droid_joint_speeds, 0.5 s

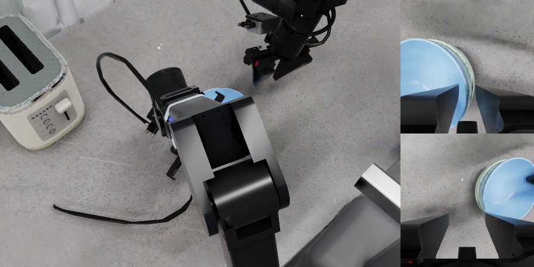R joints 16 104 59 -34 -16 33, 315 -115 114, 8 32 -94, 27 91 33, 50. L joints -25 114 63 -26 16 -35, 317 51 71, 3 -34 -94, -15 93 -34, 21. Camera 41 347 943, 31 -31 -90, -71 -70 0

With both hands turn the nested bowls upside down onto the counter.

[0.00, 0.00, 0.00, 0.00, 0.00, 0.00, 0.46, 0.00, -0.03, 0.00, -0.03, 0.01, -0.01, 0.53]
